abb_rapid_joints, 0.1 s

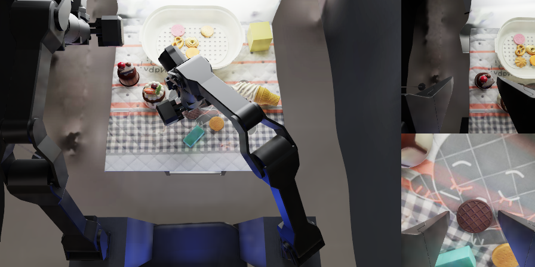R joints 36 130 103 -59 0 8, 368 12 23, 6 4 -100, 47 -88 -1, 58. L joints 0 111 114 -63 0 -1, 473 247 228, 49 0 -87, 1 -100 0, 56. Camera 27 -4 862, 31 -1 -95, -1 -100 1
T_ROB_R: MoveAbsJ [35.9,130.3,103.3,-59.2,0.4,7.5], vmax, fine, tool0;
T_ROB_R: g_MoveTo 57.8;
T_ROB_L: MoveAbsJ [-0.3,111.1,113.6,-63.3,0.0,-0.7], vmax, fine, tool0;
T_ROB_L: g_MoveTo 55.5;

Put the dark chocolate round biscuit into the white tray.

T_ROB_R: MoveAbsJ [35.9,130.6,103.1,-58.6,0.4,7.5], vmax, fine, tool0;
T_ROB_R: g_MoveTo 56.3;
T_ROB_L: g_MoveTo 55.8;
